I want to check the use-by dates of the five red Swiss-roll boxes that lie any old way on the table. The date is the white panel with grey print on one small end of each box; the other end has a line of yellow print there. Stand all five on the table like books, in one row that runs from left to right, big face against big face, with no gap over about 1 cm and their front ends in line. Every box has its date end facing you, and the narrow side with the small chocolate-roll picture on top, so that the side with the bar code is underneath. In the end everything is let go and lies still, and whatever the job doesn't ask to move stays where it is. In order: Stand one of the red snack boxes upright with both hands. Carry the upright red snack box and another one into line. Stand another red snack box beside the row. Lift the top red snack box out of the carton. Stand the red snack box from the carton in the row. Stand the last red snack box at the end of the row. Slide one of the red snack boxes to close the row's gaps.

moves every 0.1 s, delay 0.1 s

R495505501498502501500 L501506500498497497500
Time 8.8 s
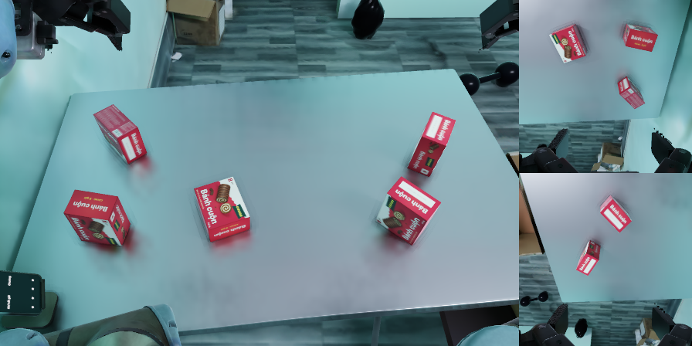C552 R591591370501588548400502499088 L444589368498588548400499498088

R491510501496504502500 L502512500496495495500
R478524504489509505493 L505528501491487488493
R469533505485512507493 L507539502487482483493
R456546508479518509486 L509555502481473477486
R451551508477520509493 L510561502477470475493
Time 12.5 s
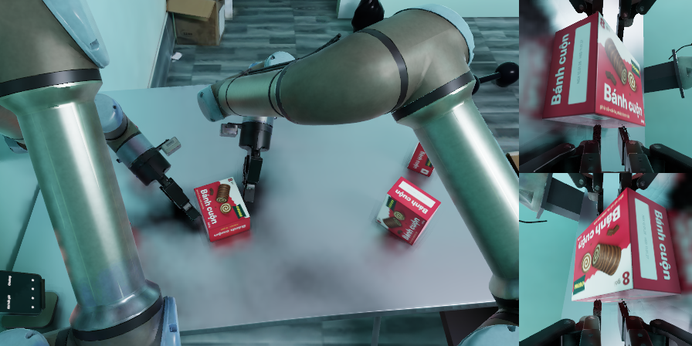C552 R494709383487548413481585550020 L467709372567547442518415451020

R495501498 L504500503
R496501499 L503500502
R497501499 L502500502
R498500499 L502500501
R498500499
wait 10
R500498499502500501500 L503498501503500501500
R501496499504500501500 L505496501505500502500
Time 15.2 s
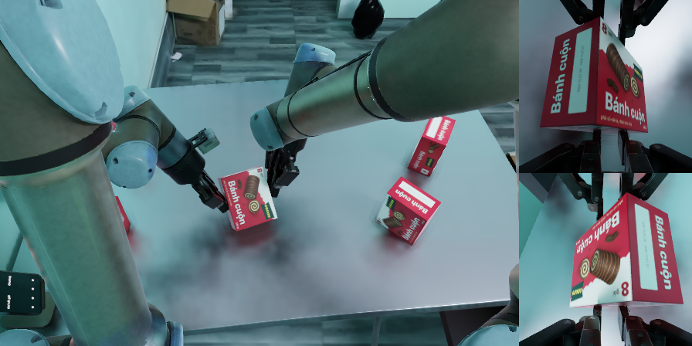C552 R510698383468588465466524591020 L485698373547588494534476409020

R523495500529500511500 L526495502529500511500
R523495501529500511500 L526496502530500511500
R523501500529500511500 L526502501530500510500
R523505500529500512500 L526506501530500510500
R520510500526499510500 L524510501526500509500
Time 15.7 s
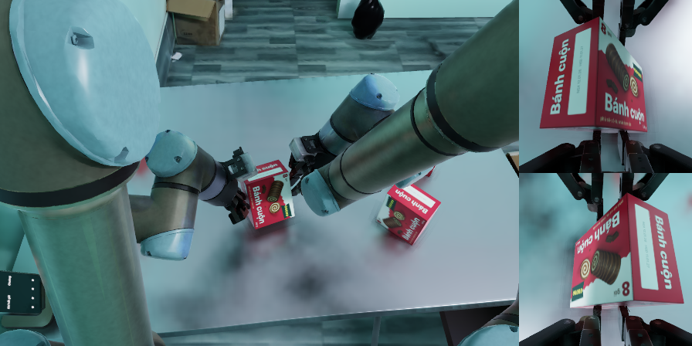C552 R522698384452588508466473590020 L496698374531588537534526410020

R518511500523499509500 L522510501523501508500
R513509499517500506500 L516508500517501506500
R510507499513500505500 L513506500513501504500
R505503500506500503500 L507502501507500502500
R502502500503499502500 L505501501504500501500
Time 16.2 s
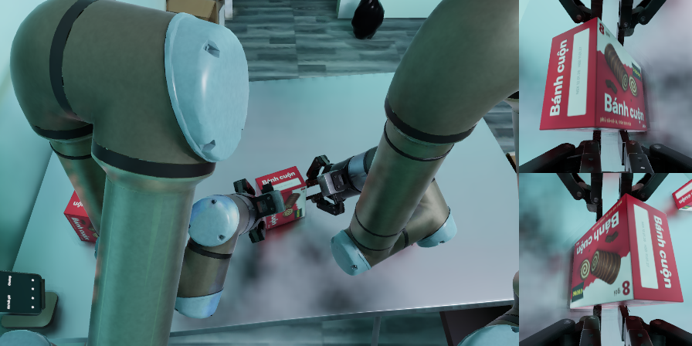C552 R528702384444577530470447580020 L503702374523578559530552420020

R502500500 L500499500
R504500501 L497500499
R513495503 L488495494
R520491504 L482491490
R523478503 L480480486
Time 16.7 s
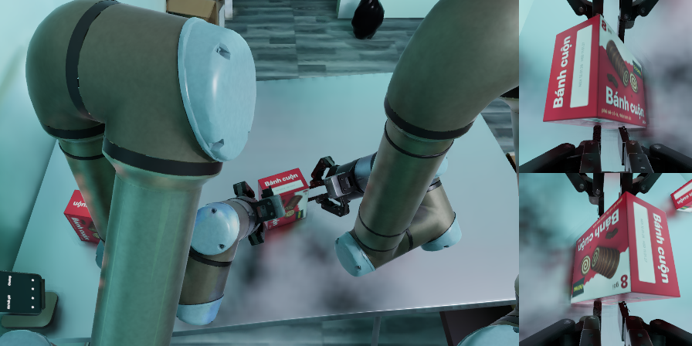C552 R532701385444577530470447579020 L499701372522577560529553420020

R521471499 L483473486500500501500
R515459498497500501507 L478474487498500508506
R510455498493499501507 L472480490496499515506
R500459501484498504525 L460488494492499527517
R495469503478497505519 L452493495490499534512
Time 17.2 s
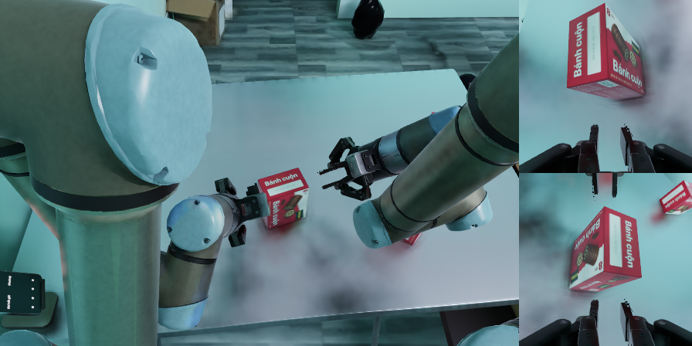C552 R538684384442578522470454583027 L488692367508583555521553418027

R490484505470496507540 L444496498487500541523
R490491505467495507531 L442497497486499542513
R491498504470495506540 L441496498485499543524
R493499503475496505530 L441496497485499542513
R495500502485497503522 L440496497483499542524
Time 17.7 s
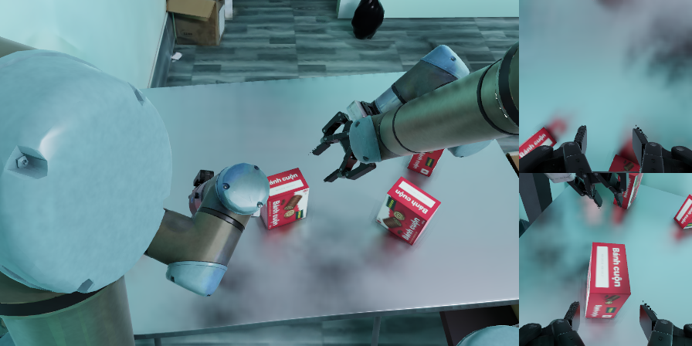C552 R534680386435574482466493594078 L461690365451579536491536407063

R497500502491499502509 L441496496482498542513
L448496497483497537520
L454496498485497533509
L468497499490497522511
L478498499493498515500
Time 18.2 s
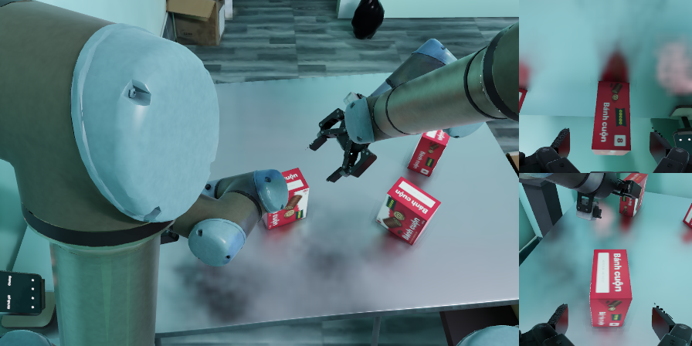C552 R533680386434571476465500594088 L438688364413546517483503402085

L491500499497499506500
L496500500
hold
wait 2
R497503500 L495501501501502500500
R494506499 L491503502500504500500
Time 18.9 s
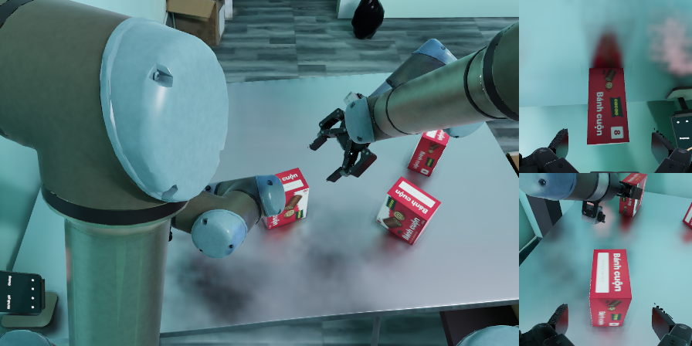C552 R533680386434571476465500594088 L436688364411542515483500401088

R485514496 L479509503500504500500
R479521493500501500500 L472513505499503500500
R473527490 L465516505
R473529489 L464517506
R478524490 L470514505
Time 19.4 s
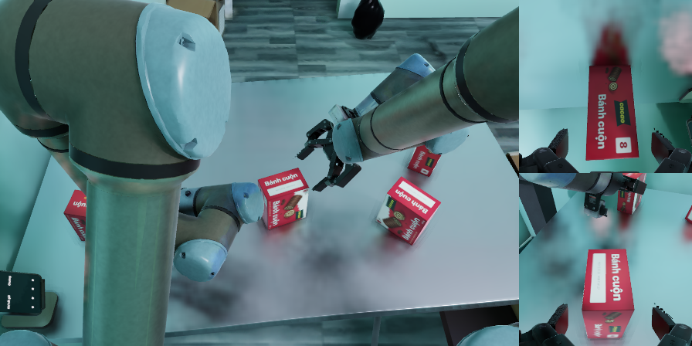C552 R524689384433571477466499594088 L423694366412542519479500402088

R484518493 L477511504
R492509496499500500460 L489505501500500500460
R496504497499500500460 L494503500500500500460
R499501498500500500460 L499501499500500500460
R499500499500500500460 L499501499500500500460
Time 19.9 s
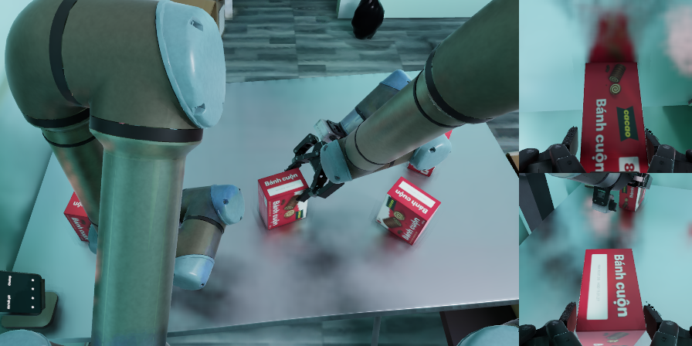C552 R520694382433570476467500594059 L418696368412542520478500402058

R500500499500499500460 L500501499500500500460
R500501499500499499460 L500501499499500500460
R500494501502499499460 L501494501498500500460
R499487502503500499460 L502488503497501499460
R496471508511497497490 L508475515490503495490
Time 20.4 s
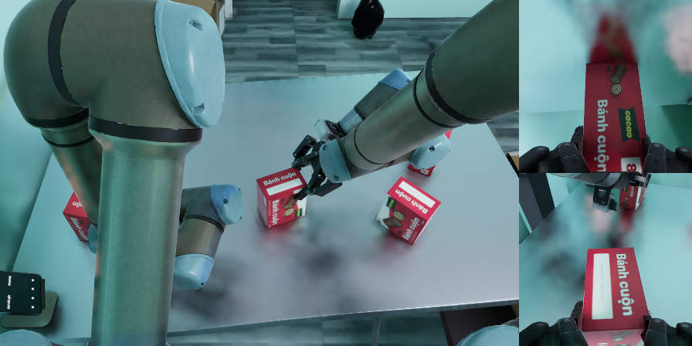C552 R520692383434571477466499594057 L418695368412543519478498402057

R493461513518494495490 L513469524482505491490
R488465523530488490490 L522474540472508484490
R486477529536484487490 L527487549466511480490
R483490534541481482490 L532497557462516476490
R483495535541480480490 L532499557462518474490
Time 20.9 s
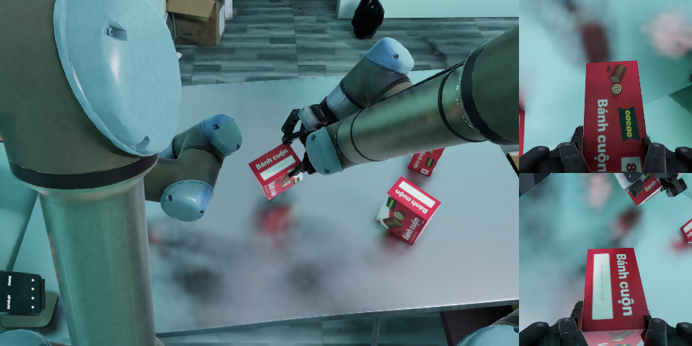C552 R515680393449586502446466577057 L428687385428569505460464416057

R482499535540479477490 L533500557464520472490
R483499535538478476490 L533499558466521471490
R483498535536478473490 L533501557469524470490
R483500535534479470490 L533500557470525468490
R483504534532481468490 L533500556474525466490
